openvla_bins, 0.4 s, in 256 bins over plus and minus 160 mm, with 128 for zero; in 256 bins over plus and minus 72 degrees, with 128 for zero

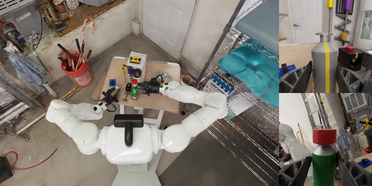R -28 -45 1100, -99 -9 9, 13 -62 78, 39. L -179 -28 1307, 55 -68 48, 84 48 -27, 40. Camera 1199, 0 -45 -89

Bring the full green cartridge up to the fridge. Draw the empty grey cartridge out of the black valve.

129 129 129 128 128 128 0 128 127 128 128 127 128 171
